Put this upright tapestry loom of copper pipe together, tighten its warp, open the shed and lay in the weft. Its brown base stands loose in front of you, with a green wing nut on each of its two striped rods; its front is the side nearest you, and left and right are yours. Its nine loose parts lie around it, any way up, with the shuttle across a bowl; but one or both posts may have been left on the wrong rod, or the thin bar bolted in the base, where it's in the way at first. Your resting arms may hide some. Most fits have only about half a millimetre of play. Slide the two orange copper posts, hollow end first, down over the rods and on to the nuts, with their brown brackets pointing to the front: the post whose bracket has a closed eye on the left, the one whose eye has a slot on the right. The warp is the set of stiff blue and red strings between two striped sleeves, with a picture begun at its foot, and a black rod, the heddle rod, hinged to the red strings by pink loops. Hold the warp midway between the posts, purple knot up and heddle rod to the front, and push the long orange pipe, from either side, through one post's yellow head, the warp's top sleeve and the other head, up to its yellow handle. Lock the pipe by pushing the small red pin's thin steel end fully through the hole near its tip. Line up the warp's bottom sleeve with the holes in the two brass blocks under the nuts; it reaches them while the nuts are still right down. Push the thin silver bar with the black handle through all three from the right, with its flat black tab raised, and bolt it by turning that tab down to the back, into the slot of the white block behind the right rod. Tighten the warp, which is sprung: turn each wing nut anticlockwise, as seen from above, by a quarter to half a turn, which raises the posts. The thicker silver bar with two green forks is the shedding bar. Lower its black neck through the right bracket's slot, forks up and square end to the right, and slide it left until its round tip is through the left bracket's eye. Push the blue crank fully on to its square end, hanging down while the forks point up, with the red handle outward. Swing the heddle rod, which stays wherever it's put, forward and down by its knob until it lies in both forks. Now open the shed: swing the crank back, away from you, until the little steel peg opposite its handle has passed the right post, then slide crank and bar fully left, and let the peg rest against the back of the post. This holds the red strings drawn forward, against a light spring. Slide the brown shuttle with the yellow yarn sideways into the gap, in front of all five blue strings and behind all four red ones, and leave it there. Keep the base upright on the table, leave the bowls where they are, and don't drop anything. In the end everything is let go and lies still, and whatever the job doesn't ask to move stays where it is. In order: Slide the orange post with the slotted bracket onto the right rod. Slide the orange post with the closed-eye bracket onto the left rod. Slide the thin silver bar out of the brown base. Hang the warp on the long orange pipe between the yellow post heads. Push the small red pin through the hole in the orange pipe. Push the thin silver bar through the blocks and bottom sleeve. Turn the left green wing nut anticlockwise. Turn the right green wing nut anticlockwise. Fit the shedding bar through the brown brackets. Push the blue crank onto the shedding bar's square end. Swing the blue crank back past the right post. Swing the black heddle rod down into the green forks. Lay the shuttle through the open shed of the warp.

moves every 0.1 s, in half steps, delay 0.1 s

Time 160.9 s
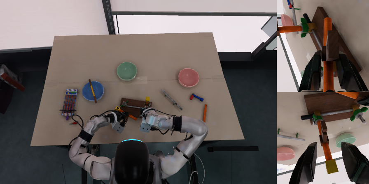C567 R507729316488587548404478516036e560685287 L485751322569564534445577467019e427728268

R468488481499506546500 L480458535526504538490
R467492488499506546500 L483454532527506540490
R467500497499506546500 L483452529527508540490
R469502500501508545500 L482452527526508538490
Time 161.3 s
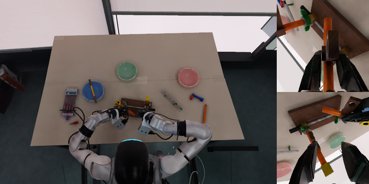C567 R501727312466581547414453519036e564687283 L484744326556573540427566483020e428723274

R470506507501508545500 L484454526526508538490
R472508510501508545500 L484452526526506538490
R472512512502510544500 L486452525526506538490
R474512511504510543500e506554499 L488452524526506538490
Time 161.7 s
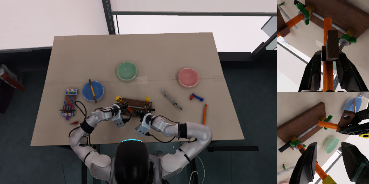C567 R496729312448571547431432525036e566693283 L484736329542578547413549498020e429717280

R480514513507512544500e507560496 L488454524526506538490
R483510515511514544500 L486452525526506538490
R483508515513514543500 L484456526526504538490
R486514512512514541500 L482458530525504536490e511450517
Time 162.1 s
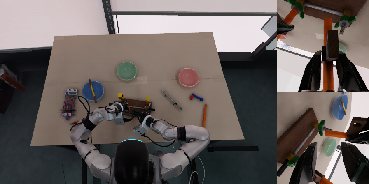C567 R492733314434555552454416530036e567703282 L483729331528578555404526512020e432711285

R494508510508510525500 L482472527516498523490e502458508
R497506508509510522500 L479484529515498521490
R496506505510510524500 L482492530515498521490
R496512500508510525500 L482486534521498523490
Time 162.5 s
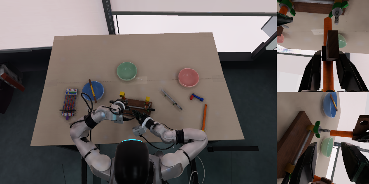C567 R491736315430540559472409530036e567711280 L482727333518577561402508519020e433705287

R496506500508508520500 L485490528515496512490
R496506497507508519500 L487494523510492506490e497488499
R495506496505508518500e496538479 L488498520507492501490e494488497
R496506493505508518500 L489498517508492498490
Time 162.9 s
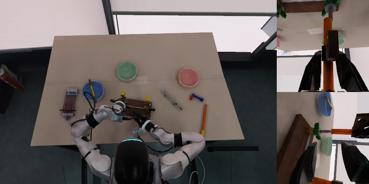C567 R490739315429530563486405529036e566718278 L481729335512575565402498521020e434705288

R498498496507506514500 L490494516508494498490
R497492499508502507500 L490486516508492498490
R497492499506498503500 L491482518508492498490
R498494496 L491482518507492496490
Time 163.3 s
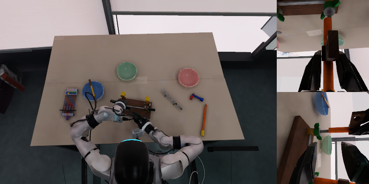C567 R490740315429524567494404528036e566723275 L481731335511575565402497521020e434704287

R498496496 L491480518507494496490
R500496496 L491480518507492496490
R498496496 L490480516508492498490
R501498497 L491482514508494498490
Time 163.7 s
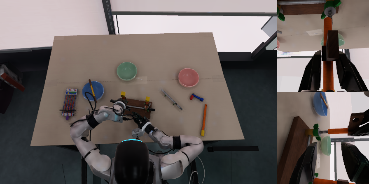C567 R489739314429523566494404527036e566723275 L481731335512575565402498521020e434704287

R502500499 L492486511506494499490
L494492505
L504502495
L506504495
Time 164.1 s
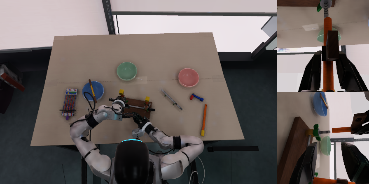C567 R490739314429522566494404526036e566723275 L479728338509572569401497516019e434704287

L504504495
L504506495
L504504495
L501504497
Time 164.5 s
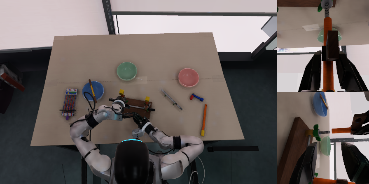C567 R490739314428522566494404526036e566723275 L480728337510572568401497517019e434704287

L501504497
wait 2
L501502502500504500490
L500502504502504499490
L498502505
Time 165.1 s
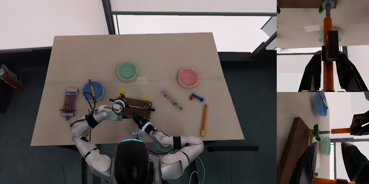C567 R490739314428522566494404526036e566723275 L480728337511573568402498518019e434704287

L493498508
L495500507
L494504505
L494506505
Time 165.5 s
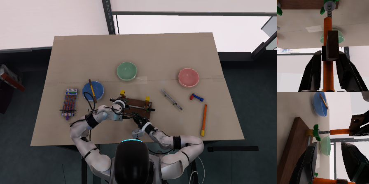C567 R490739314428522566494404526036e566723275 L481729337513573567402498520019e434704287

L496508505
L496512505
L495516503
L496522500
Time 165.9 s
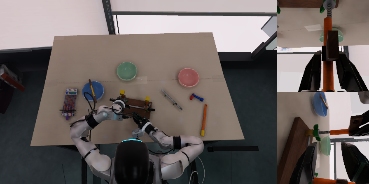C567 R490739314428522566494404526036e566723275 L481729338513572569402499519019e433705287

L495528498
L500500500500500500490
L500500500500500500490
hold
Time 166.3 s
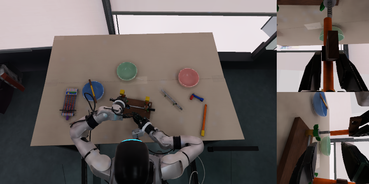C567 R490739314428522566494404526036e566723275 L481729338513570570402499519019e433706287

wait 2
L498498501
L498492501
L500492500
L500492500
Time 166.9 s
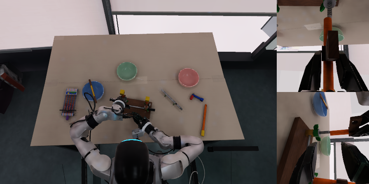C567 R490739314428522566494404526036e566723275 L481729338513571570402499519019e433705287

L496492502500500500490
L494492501496500502490
L494492501
L495494503
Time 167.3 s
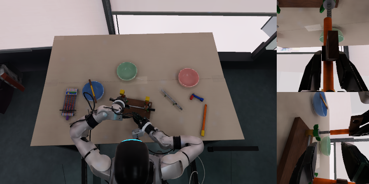C567 R490739314428522566494404526036e566723275 L480729338513572568402499519019e433705287

L496496502
L496494502
L496494502
L496494502
L499496503
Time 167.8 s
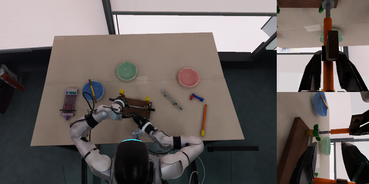C567 R490739314428522566494404526036e566723275 L480729338512573568402499519019e433704287

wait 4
L500500500
L499498498503500501490
L499502498
L499506498
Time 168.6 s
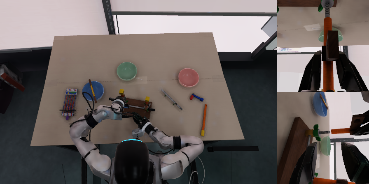C567 R490739314428522566494404526036e566723275 L480729338512572568402499519019e433704287

L498510501
L498510501
L499512503
L500514500
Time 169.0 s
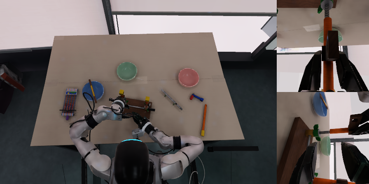C567 R490739314428522566494404526036e566723275 L480730338512572569402498519019e433705287

L500518500
L500520500
L500518500
L500516500
